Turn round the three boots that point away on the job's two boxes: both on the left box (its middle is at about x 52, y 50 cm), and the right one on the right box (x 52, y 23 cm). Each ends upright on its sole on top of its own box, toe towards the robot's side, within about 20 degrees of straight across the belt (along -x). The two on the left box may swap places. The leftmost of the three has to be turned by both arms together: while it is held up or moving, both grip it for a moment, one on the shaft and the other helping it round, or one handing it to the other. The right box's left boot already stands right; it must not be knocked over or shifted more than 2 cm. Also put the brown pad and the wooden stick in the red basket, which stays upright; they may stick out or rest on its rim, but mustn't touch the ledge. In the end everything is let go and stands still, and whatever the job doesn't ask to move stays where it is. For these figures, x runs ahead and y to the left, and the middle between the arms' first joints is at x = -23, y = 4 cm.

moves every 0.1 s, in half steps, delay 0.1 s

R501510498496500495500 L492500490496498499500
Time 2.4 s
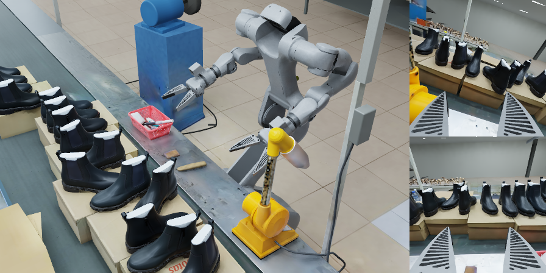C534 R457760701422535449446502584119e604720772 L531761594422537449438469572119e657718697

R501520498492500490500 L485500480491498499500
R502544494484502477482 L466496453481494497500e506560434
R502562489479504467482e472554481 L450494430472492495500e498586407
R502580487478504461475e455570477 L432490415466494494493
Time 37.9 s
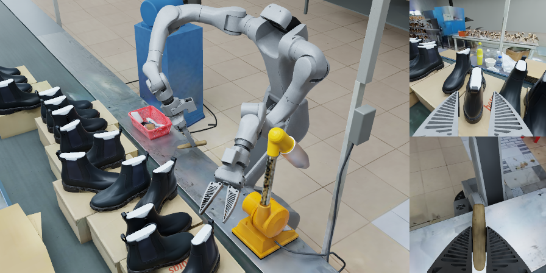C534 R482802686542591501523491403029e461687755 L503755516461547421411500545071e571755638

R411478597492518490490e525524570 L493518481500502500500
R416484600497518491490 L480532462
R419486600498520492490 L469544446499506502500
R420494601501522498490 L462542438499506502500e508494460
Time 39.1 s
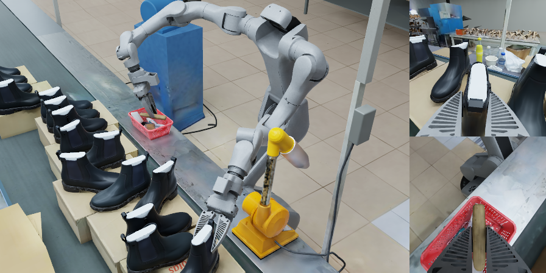C534 R433800741530595489474498404029e472690780 L495769497458547422412500547054e572753628

R484544528505508503490e493504488 L499502502501500498460
R488528511 L504492505
R498524506 L505482511
R501514506500498500516 L509468516
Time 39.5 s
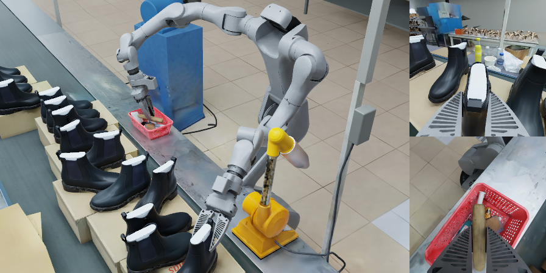C534 R430806746528596490468500405029e472691779 L495768498458547423412500547054e573753627

R502506504500498500516 L507456519
R501502503500500500513 L506460516
R501502503 L506468513e512502489
R501504503 L503480507e514502490
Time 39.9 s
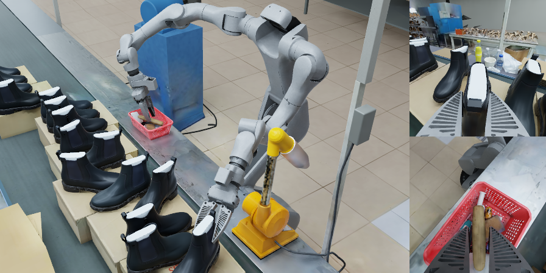C534 R430807746528596490469499405043e471692779 L497762502458548423412499547054e573753627

L499490502
L496494502
L494494501
L494494501
L493496503
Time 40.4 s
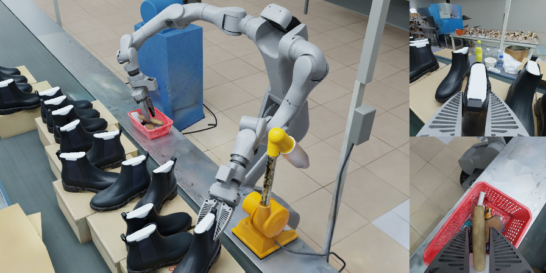C534 R430808746528596490469499405043e471692779 L498761502458548423412500547054e574753626

L496496502
hold
hold
hold
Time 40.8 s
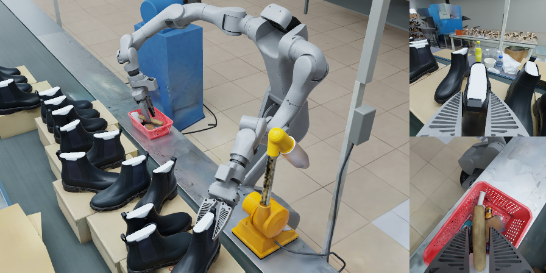C534 R430808746528596490469499405043e471692779 L497760502458547423412500547054e574753626

hold
R499488502 L502498508495502497490
R499478502 L503496517490502493490
R498454496 L508492534480502484490
R498434492 L514488551472502477490
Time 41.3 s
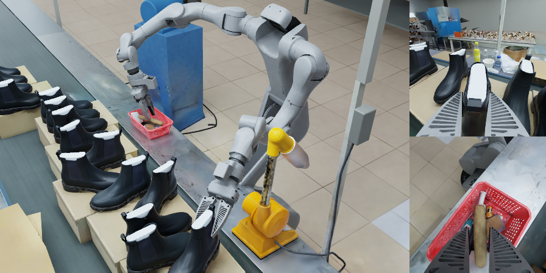C534 R430805747528596491469500405043e472691780 L496759505458545421413505549054e577754628

R501434467501504503500 L516490569467504470490
R506442444502510504500 L523490573461502464490
R516464407503514507508e510458517 L524490576460504463490
R525484387504518508508e502458504 L524490576460504463490
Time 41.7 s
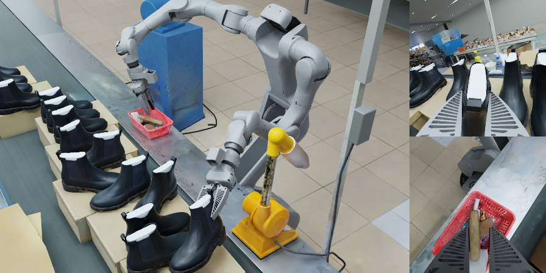C534 R432795741526596493465503406045e474686783 L497756520464533413419535547054e587759636

R520484362502518511510 L522488578459502465490
R529494363503520509507 L519488583459502465490
R538504371507520507509 L516488583460502463490
R539504374507518507507 L514492584460500463490
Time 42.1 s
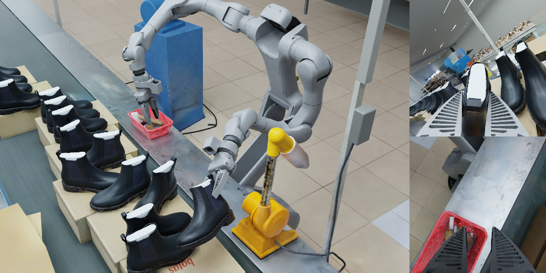C534 R436794715519598493451503413056e472679780 L499752538467515407432566534053e599761642

R541508378507518507509 L515492582461498462490e524502528
R543510379510518507507 L510492582462500460490e519502529
R543512382510518507509 L509494573467500466490
R545514383510518507507 L508498563472500469490
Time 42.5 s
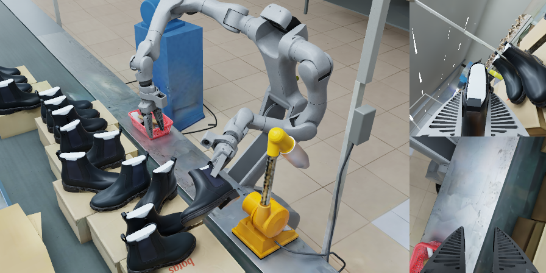C534 R442794689512599494439503421066e464675765 L500749556468497405452587513053e603761646

R549508388507522500507 L508492542478498478490
R549500391506528494505e484530395 L506494523486498486490e506500538
R550482396502538482500e492540415 L506494509493498493490e506500548
R561474406498546470500 L500506507
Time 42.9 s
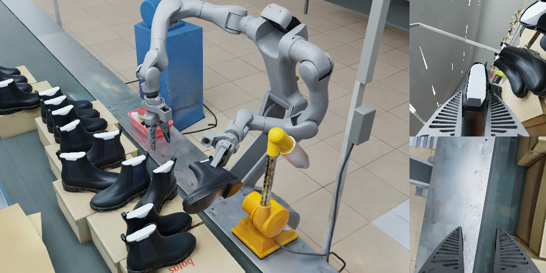C534 R451793663512599494425505434073e459677743 L501748564467489406464593501053e605761649

R558462406496550463500
R557454404495552461500 L501496498
R557450404493554459500 L501494498e503498528
R556452403492554461500e507550464 L501494498e503498531
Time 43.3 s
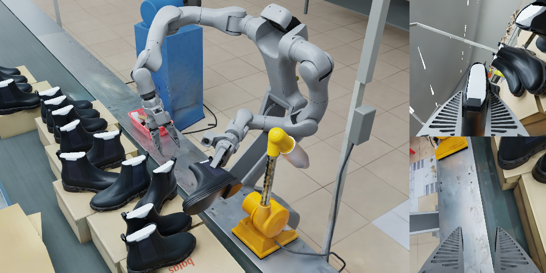C534 R463783642533593481410525464073e459683732 L502748564467489406465594502053e605761653

R552452405492552461500e509554472 L498504503
R556458410493552457500
R551452406487548455500
R546448406480544455500
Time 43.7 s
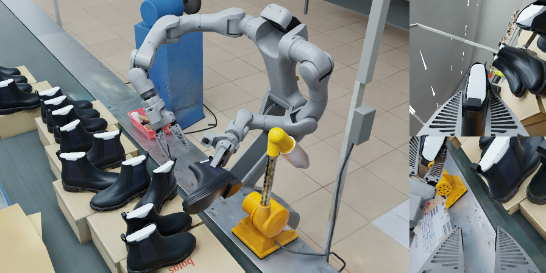C534 R473770620547578459413549495073e461693726 L501749564467489406465594502053e606761656

R539446406475542452500
R535444405470542451500
R531444403469542453500
R537442402469540453500 Le501498513
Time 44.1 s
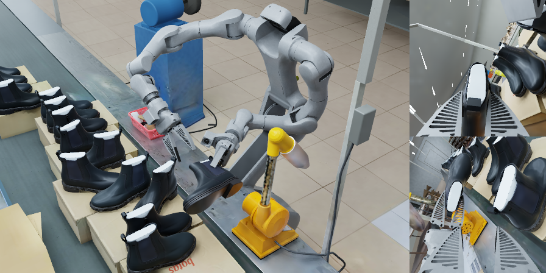C534 R481756598552550430435576506073e463706730 L501748564467489406465594501053e606761656

R535448412472534455500e539592524 Le501498513
R532454423476530460500e543588515
R530476448484522470500
R524484468489514481500
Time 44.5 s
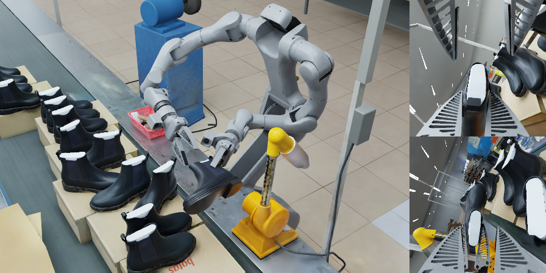C534 R486745581542521412460591503073e469721735 L501748564467489406465594501053e606761658

R511488483494506491500
R506492494
R501492498
R501492498
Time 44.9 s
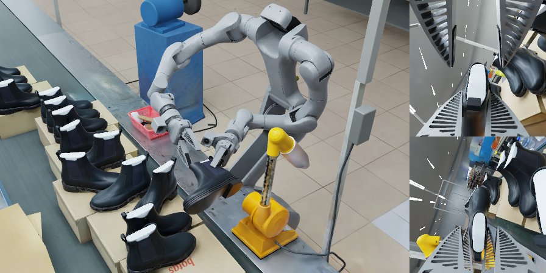C534 R488744578540516410465594501073e472726736 L501748564467489406465594501053e606761658

R501492498
R500492500
R500494500
R501496498
hold
R502500489501498498500
R505502479504494498500
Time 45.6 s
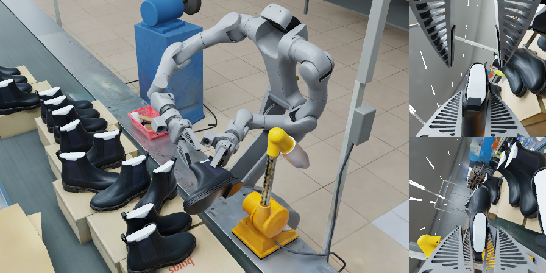C534 R488744577540516410465594501073e472726734 L501748564467489406465594501053e606761658

R515508460505492496500
R523510443505490496500
R531510439504492498500
R532510437
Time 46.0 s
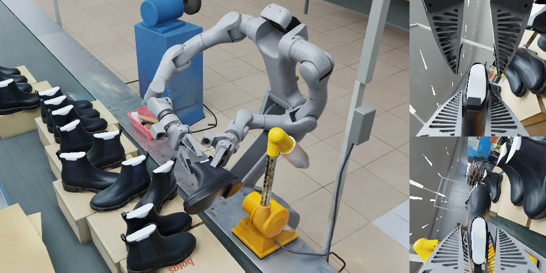C534 R490745569544517412468595503073e473724723 L501748564467489406465594501053e606761658

R528512454
R520508470
R509506487502498501460
R503506495502498501460e508504488
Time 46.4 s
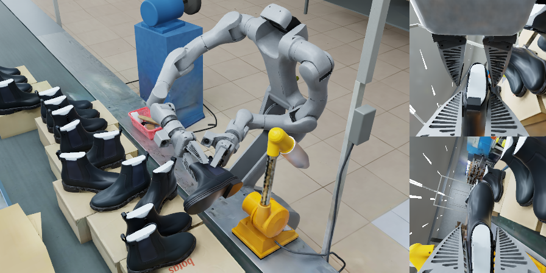C534 R495746560545518413468595503064e476723714 L501748564467489406465594501053e606761658

R503504499500498500460e506506494
R504504501500500500460
R503504502500500500460
R503504502500500500460
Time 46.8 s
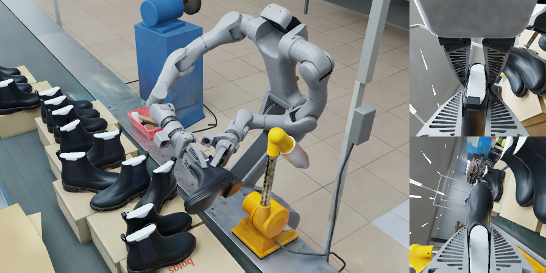C534 R495746560546518413468595503048e477723713 L501748564467489406465594501053e606761658

hold
hold
hold
hold
L500500500500500500540
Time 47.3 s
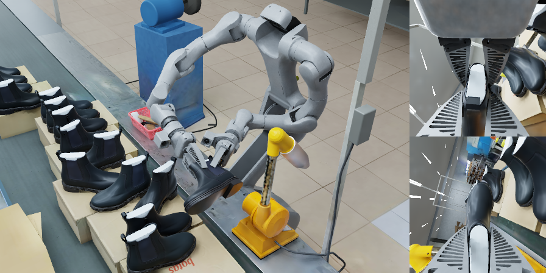C534 R495747560545518413468595503048e477724713 L501748564467489406465594501053e606761658

L500500500500500500540
L502502511500500500538
Re499498497 L502502511500500500512e503500495
L506502516
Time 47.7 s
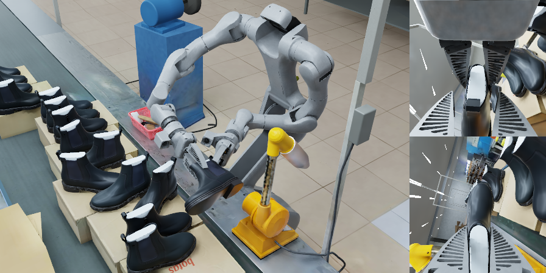C534 R495747560546518413468595503048e477724713 L501748565467489406465594501093e606761658

Re499498497 L509500508e504500493
L517504533
Re501498496 L514504529e511500502
Re501498496 L508506510e503502485
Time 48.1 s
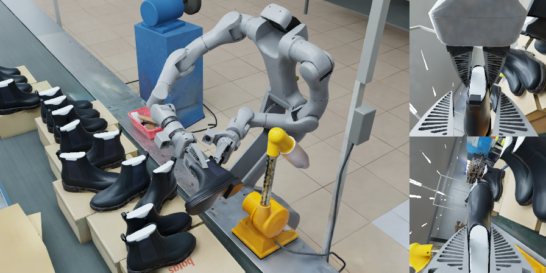C534 R496747560546518413468595503048e477724713 L503749570467489406465594501095e607761658

L515504527
Re501498496 L513500528e507500500
L521508543506506499500
Re501498496 L519502529506506499500e531498494
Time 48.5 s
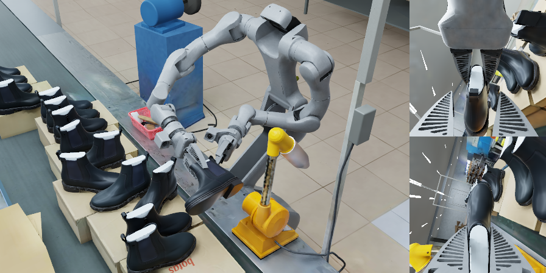C534 R495747560546518413468595503048e477724713 L505749576466489407465594502095e609761658

Re501498496 L512504511e511500483
L519502529506506499500
R499500504501494506490 L525500548514522500500
R501500510502490511490 L536500551523534498500
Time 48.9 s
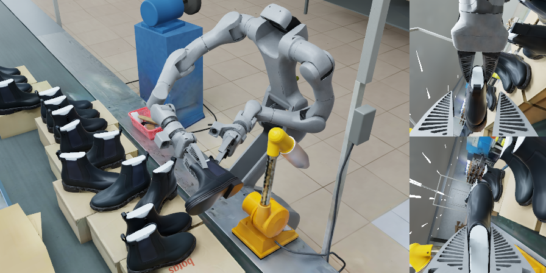C534 R495747560546519413467594503048e477723713 L507750582460494408466594509095e617759656

R502502523503482524490 L531494543530544498496e658444473
R503504531505474535490 L529490539533550498500e670414451
R500502543506462548490 L528492538533546498500
R500498550507456558490 L522492539528544497500
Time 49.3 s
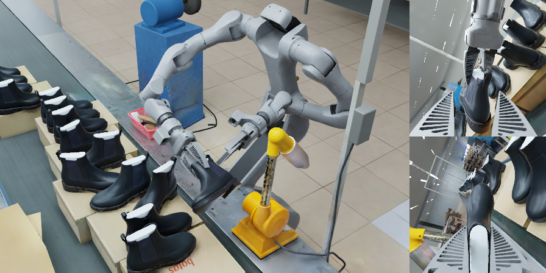C534 R496751566554532422449586499048e474714709 L514748588436512424472589537091e645748649

R499494552508454563490 L513494531520532499500
R499492552508452563490 L508496532513522499500
R499492552508450563490 L505502518506512499500
R499492552508450563490 L501500513
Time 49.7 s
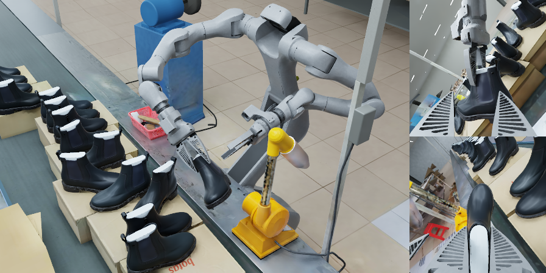C534 R496754578556562445419556481048e472695701 L517747592423521440482583553091e663729639

R505492547500452560490 L498500506e503502517
R505492539493452558490 Le501506520
R503494528480450552490
R499492516469450546490
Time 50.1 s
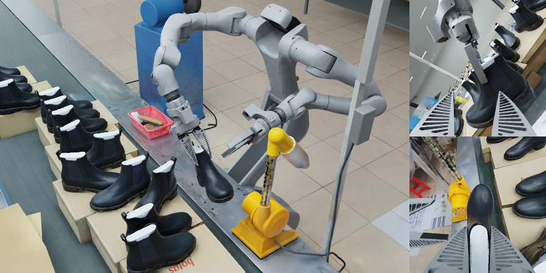C534 R497754588541582461415519451047e470680701 L517747593422521442482583553091e665728640

R499488504458448537490
R501486498451446530490
R502488494448446528490 Le501506520
R503490495447446525490 Le502506523
